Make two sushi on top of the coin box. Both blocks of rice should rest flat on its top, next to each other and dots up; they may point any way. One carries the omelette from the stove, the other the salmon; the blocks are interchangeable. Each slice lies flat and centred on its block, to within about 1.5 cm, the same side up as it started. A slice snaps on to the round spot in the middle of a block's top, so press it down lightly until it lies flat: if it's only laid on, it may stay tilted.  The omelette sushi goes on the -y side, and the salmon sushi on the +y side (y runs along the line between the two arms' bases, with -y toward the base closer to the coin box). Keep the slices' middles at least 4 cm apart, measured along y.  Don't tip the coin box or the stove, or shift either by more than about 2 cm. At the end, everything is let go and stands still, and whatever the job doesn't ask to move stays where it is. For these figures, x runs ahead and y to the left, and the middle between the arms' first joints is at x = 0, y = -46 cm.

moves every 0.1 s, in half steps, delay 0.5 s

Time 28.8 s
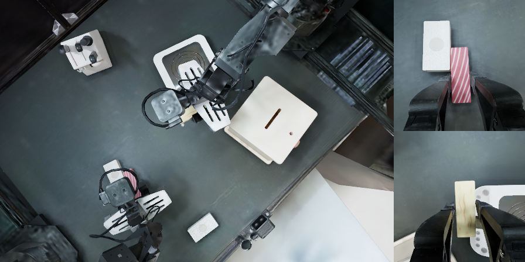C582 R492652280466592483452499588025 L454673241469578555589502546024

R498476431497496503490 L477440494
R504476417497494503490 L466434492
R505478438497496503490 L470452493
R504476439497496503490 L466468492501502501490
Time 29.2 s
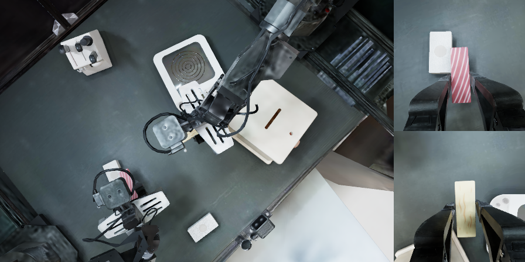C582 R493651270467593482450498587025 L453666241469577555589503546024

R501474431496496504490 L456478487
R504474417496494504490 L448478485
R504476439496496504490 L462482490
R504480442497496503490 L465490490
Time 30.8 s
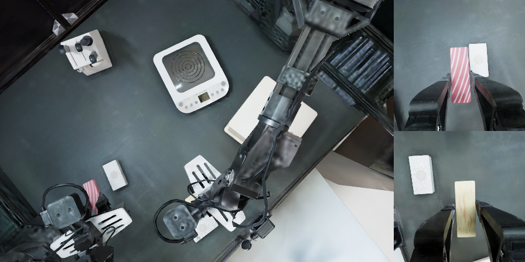C582 R497654234468593480443498582025 L436655235471578556590502544024

R497482486496496504490 L497494503
R497476489496498504490 L497494503
R497474489496498504490 L496494504
R494474492494498503490 L496494504
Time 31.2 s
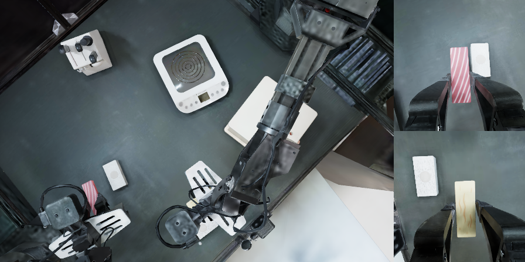C582 R497656232469593480442498581025 L436655235471578556590502544024

R496474493496498504490 L497494503
R496474493496498504490 L497494503
R494472494496498504490 L497494503
R496472493494498503490 L497494503
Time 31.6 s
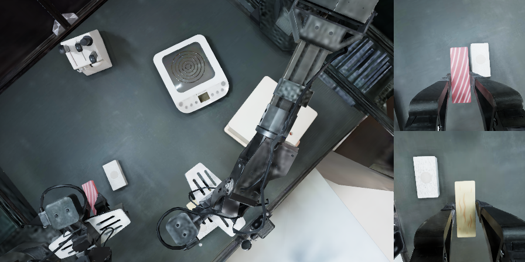C582 R497658231469593480441498581025 L436655235471578556590502544024

R494474494494500503490 L496494504
R496472493496498504490 L497494503
R493472496496498504490 L497498503
R494472494496498504490
R494472494496498504490
R494472494496500504490
R494472494496500504490
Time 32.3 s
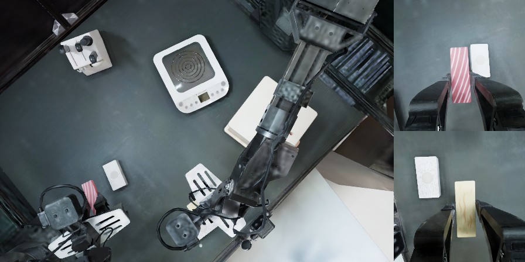C582 R497658231469593480441498581025 L436655235471578556590502544024

R496472493496498504490
R494472494494498503490
R494472494494498503490
R494472494494500503490
R493474496
R493474496496500504490
R494476472496500504490 L507510518
R496480448496500504490 L516518535500502500490
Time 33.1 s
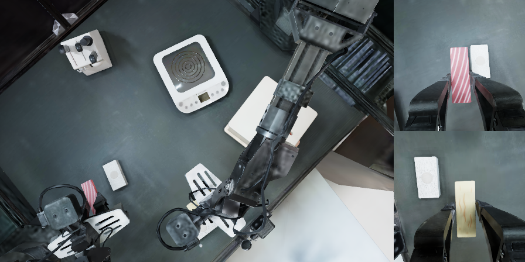C582 R497658231469593480441498581025 L435655235471577557590502543024

R500488426496500504490 L523534548
R503492418494502503490 L530540555499504499490
R501490431494502503490 L526534545
R497500446494500503490 L520540534
R494510455493500504490 L517550525
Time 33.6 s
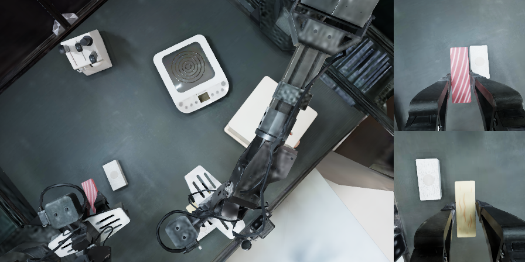C582 R497658229469593480441498581025 L436656236471577557590502543024

R494514469494500503490 L514550517
R496508479493500504490 L510542510
R494496486493500504490 L504530504
R496490490496500504490 L503522503
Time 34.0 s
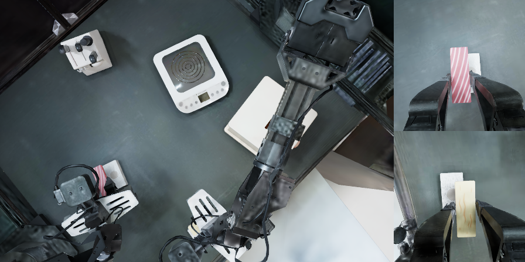C582 R498662217469593480441497581025 L438662244472577557591502542024

R496488496 L499514501
R497488497 L497510500
R497474497 L497496500
R497458497 L497480500
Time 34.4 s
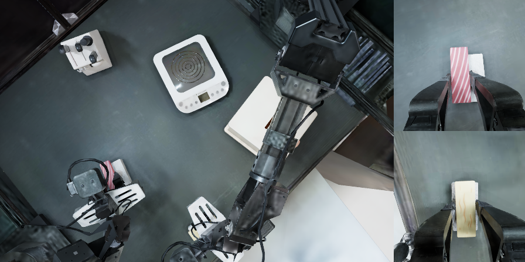C582 R498669213468593480442498581025 L440670246473577557591501542024

R497456497497500503538 L499480499499498499538
R497456494494500503539 L501480501500498497538
R497462494494498503531 L501492507500500497531
R497468494494496503511 L499502513500500497511
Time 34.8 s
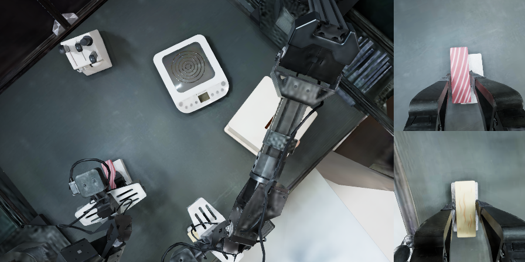C582 R497669213468592479442498581025 L441670247473577558591501542024

R496484496493496504500 L497522514
R497502497493496504500 L492540514
R496502499494496503500 L492542509499502501500
R494498497496498504500 L493538504
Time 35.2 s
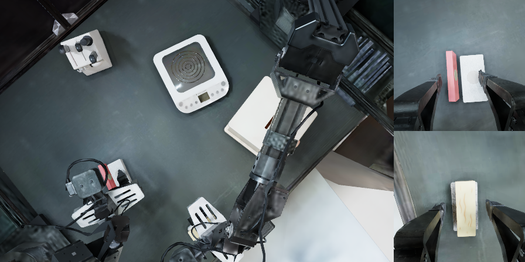C582 R498669214468593481442497582056 L440668246472577557591502542055

R494490497497498503492 L487534499494500506491
R493484499497500503492 L479532493493496507491
R494478497497500503460 L475528489492494509460
R493478499497500503460 L470528487492494509460
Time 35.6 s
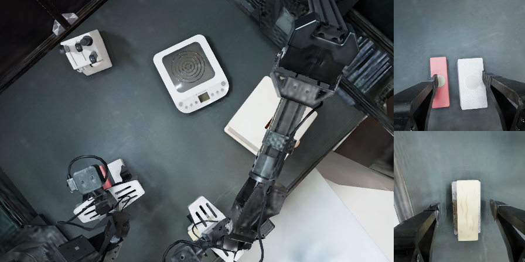C582 R498672213469593479441498581061 L441671249475577559591499541061

R494478500497500503460 L469524486490492510460
R494478500497500503465 L472524486489492509462
R494458500497500503465 L472504486489494509463
R494438500497500503465 L473482487490492507463
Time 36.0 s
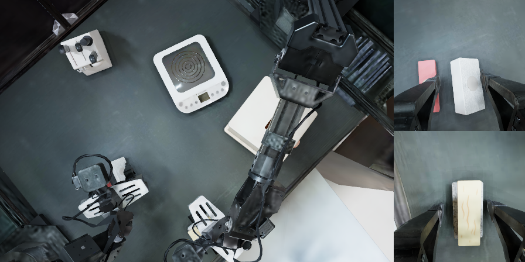C582 R498674213468593479440498580048 L443672251478576562592495538048

R510404518497496503490 L496448493492506506464
R523370531494490503490 L525418503496520504468
R533368541490488504490 L555416513500526497474
R537390548490490504490 L568426514500524494474
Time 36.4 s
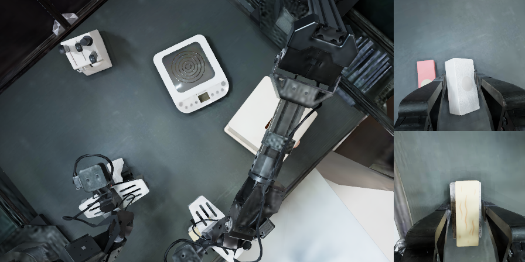C582 R498674213468592479440498580036 L443671251478576561593496538037

R543410551493490504490 L574436511500524494474
R531430537494492503490 L559452508501516496490
R533434538494492503490 L562454508501518496490
R536436547493492504490 L568450511500522497490
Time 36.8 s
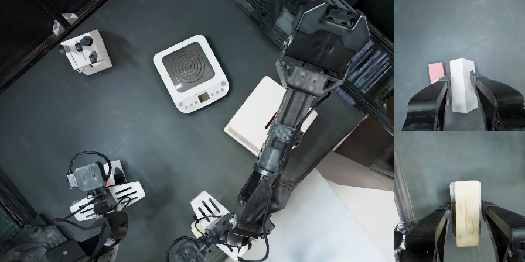C582 R502664219470593480438497578036 L444661250479577560595503530026

R541430555493490504490 L578444512501524496490
R531440539493492504490 L561458510501518496490
R531442542496492504490 L562458508500518497490
R536442549496490504490 L572454510500522497490
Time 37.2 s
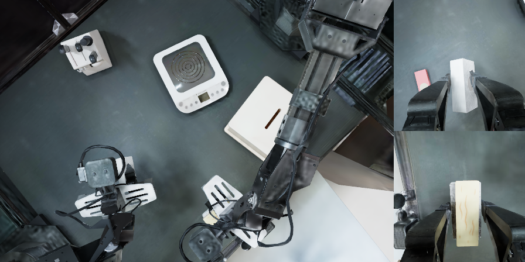C582 R508657226471593478435498576036 L452654252485578561598503520026

R543438556494490503490 L581448512500524497490
R533448541494492503490 L562458508500518497490
R531452542494492503490 L562458508500518497490
R534452551496492504490 L572452510501522496490
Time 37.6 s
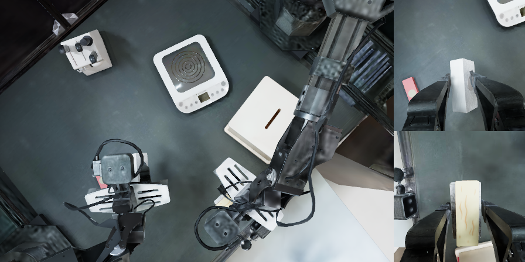C582 R514651235471593476433498574036 L462647254493577563600502508026

R541446558494490503490 L581446512500524494490
R533454544496492501490 L564454507500518494490
R534460545497492503490 L564454510501518496490
R537462554497492503490 L572450510501522496490
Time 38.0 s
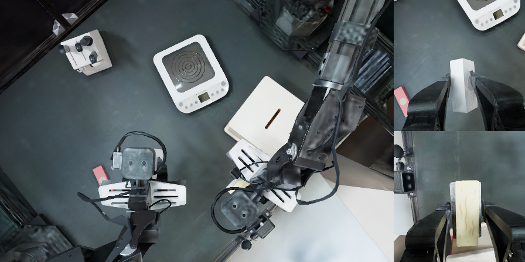C582 R521645244472593475430498571036 L473640256500578563600503496026

R544456561497490503490 L581444512500526494490
R531466545499492501490 L562454508500518494490
R531468548499492501490 L561460513500518494490
R538470558499492501490 L567462515501522496490
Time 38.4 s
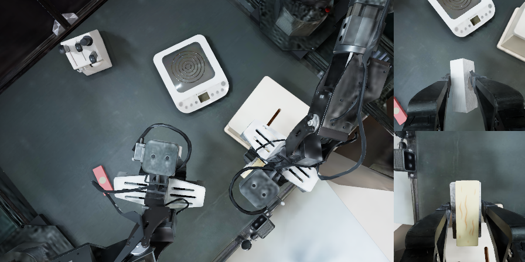C582 R527640251473592473427499569036 L482634258507578562599502486026

R545462565497490503490 L574460520503524494490
R533472544499492501490 L551468517501516493490
R531476545499494501490 L542480520501516493490
R536478555500494503490 L544490524501520493490
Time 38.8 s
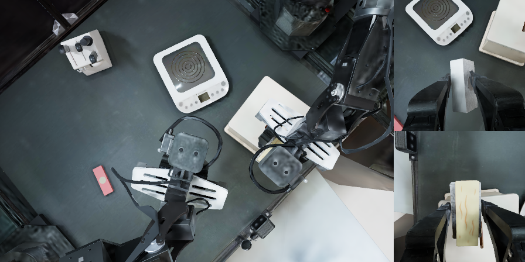C582 R533635260474592472424499566036 L492628259514579560596503473026

R543474562499492501490 L548494525501524493490
R544478561499490501490 L540494523501520493490
R540484556501492501490 L531494517501514493490
R533486549501492501490 L526490514503510492490
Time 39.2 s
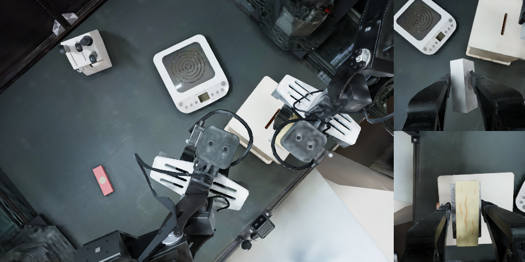C582 R540630269475592470421499562036 L502625261522579557592503461026

R521492535501494501490 L520486514503506492490
R516502527499494501490 L516482513503504492490
R513510521499494501490 L513480510503502494490
R513512518501494501490 L511478508503502494490
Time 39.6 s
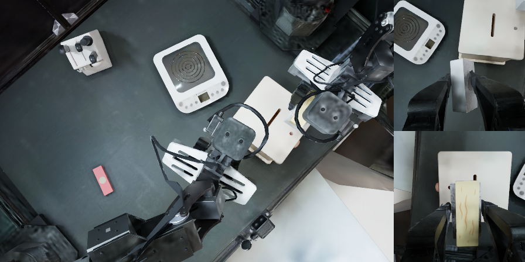C582 R547626278476592468419499558036 L507628263528580554587503451026

R510510516 L509478508503502494490
R504506510 L510478507503502494490
R500508503500496503490 L510478507503502492490
R496512499 L510478507503502494490
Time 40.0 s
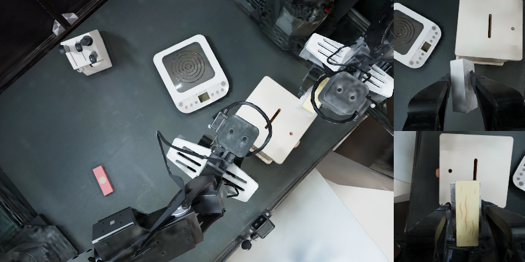C582 R552626285478592467416499554036 L509629264530579553586502449026

R494514494 L510478507503502494490
R493516493 L507478507503500494490
R491510494 L509476508503500492490
R493506499 L509478508501500493490
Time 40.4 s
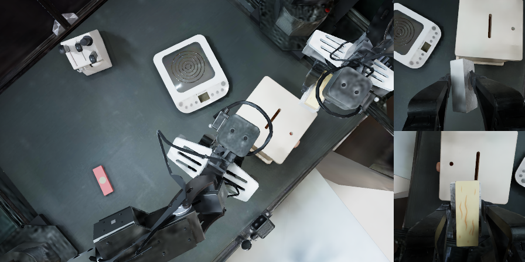C582 R554627286478592467415499553036 L509629264530579553586502448026

R492502500 L509478506503502494490
R493504501 L509476506503502494490
R493504501 L509478508503500494490
R493504501 L510478507504502493490
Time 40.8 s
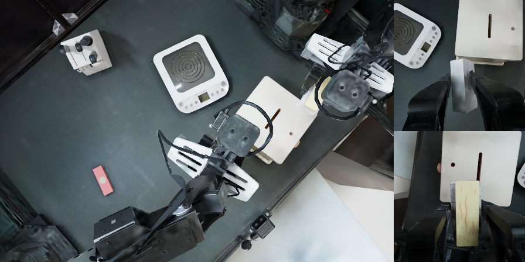C582 R554629285479592466415499552036 L509629264530580553586502448026

R493502501 L510478507504502493490
R494502500 L510476507504502493490
R493502501 L509478506501502493490
R494502500 L509478506501502493490
R493502501 L507478507503500494490
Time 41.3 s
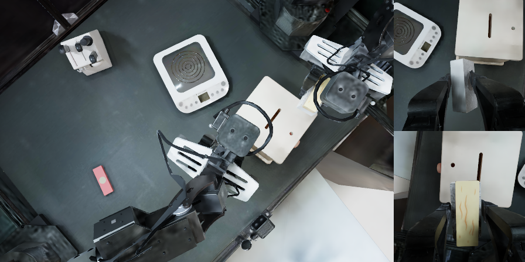C582 R554629285479592466415499552036 L509629264530580553586502448025

R493502501 L507478507503500494490
R493502501 L507478507503500494490
R493502501 L510478507504502493490
R493502501 L510478507504502493490
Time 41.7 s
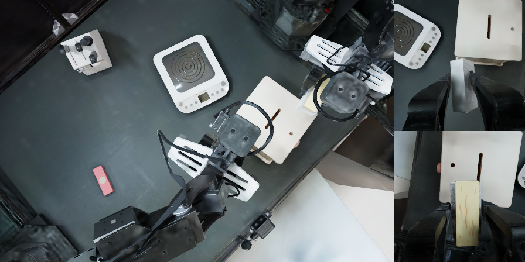C582 R554629285479592466415499552036 L509629264530580553586502448025

R494502500 L510476507504502493490
R496502501 L509478506501500493490
R496502501 L509478506501500493490
R490516490500496500490 L496490501506502486490
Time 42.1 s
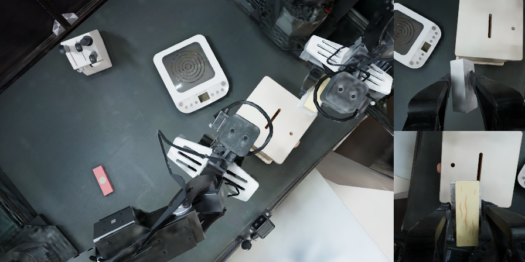C582 R554629285478592466415499552036 L509629264530580553586502448025

R482530479 L483500497513502479490
R474550469 L469506492514506466490
R474560466501496501490 L460506489513510459490
R479562473 L458512489507514456490
R483556477 L456520487500516458490
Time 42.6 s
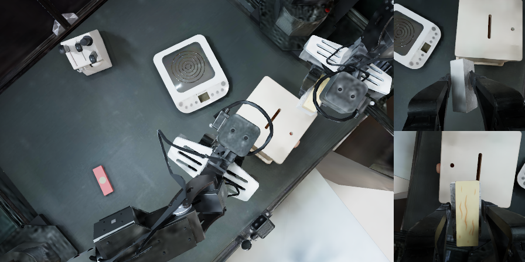C582 R553630285479592466414499551036 L509631264530579553586502448025

R487546484 L459526485490516459490
R490538490 L460530483483514463490
R492528497 L465534487476512468490
R494520500 L475528492479508470490
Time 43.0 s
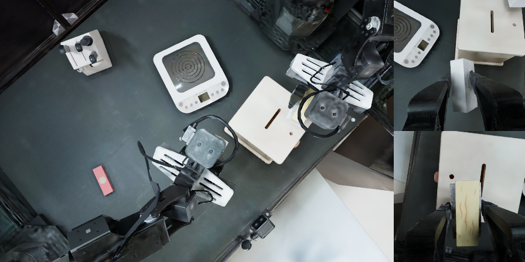C582 R549639279479592466413499549036 L502637262546569556583488446025

R496510501 L483518492480510480490
R496506501 L484530493476512487490
R496506501 L483550489470512490490
R497504503500502500523 L482564493473508496490
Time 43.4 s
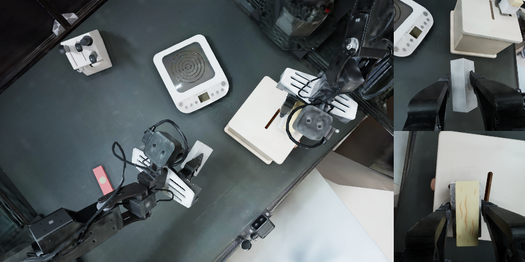C582 R548646277480592466413499549036 L495644260562563547576468443025

R497504503500502500523 L484566496479502501490
R497504503500502500520 L494556497487502501490
R497506503 L500546500
R500486503 L503536503
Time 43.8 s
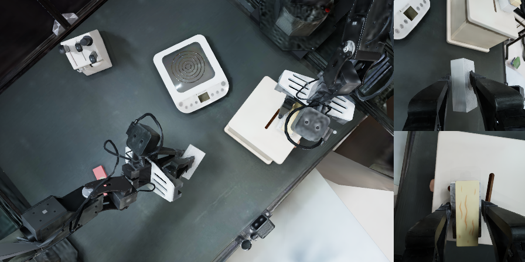C582 R548647277479592466412499548036 L491650258571561535569450448025

R500464503 L503530506
R500438503 L503518506
R499416496 L503510506
R499426493 L501504504
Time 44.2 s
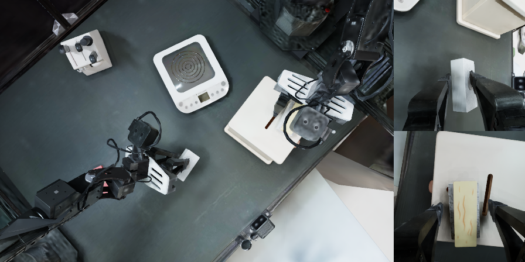C582 R547647277479591465413499549058 L488663257571566525568445452025

R494428494487500501500 L503498503
R490426493477502503500 L503496503
R470430493465506504500 L504494504503498497514
R452440494459508507500 L504494504503500497514
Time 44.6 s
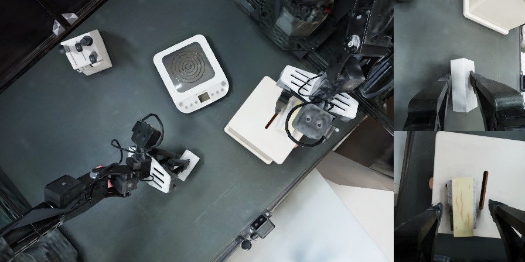C582 R547642278479592467413498550058 L488668257571566525569445452025

R435460500458512509500 L503490503500500497529
R432474503458512511500 L503486503500500497519
R429484503459514513500 L504480504501500496509
R429486503460512517500 L506474506
